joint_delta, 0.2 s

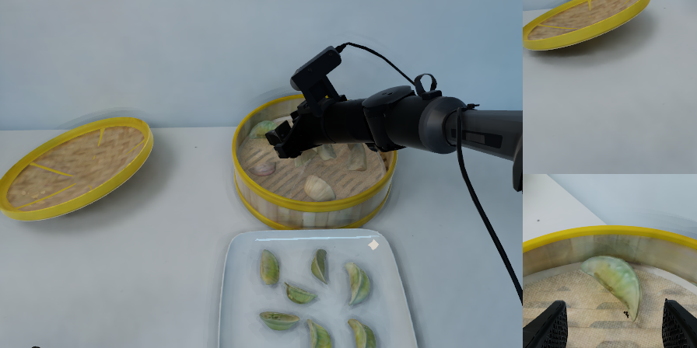R joints 21 133 -96 78 17 -95, 554 -18 77, 61 55 -57, 70 -71 7, 53. L joints -2 0 2 -2 24 5, 171 288 133, 93 -3 -37, -7 -99 -8, 99. Camera 15 8 533, 69 2 -72, -1 -100 -4

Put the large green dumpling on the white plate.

R497500499499505499501
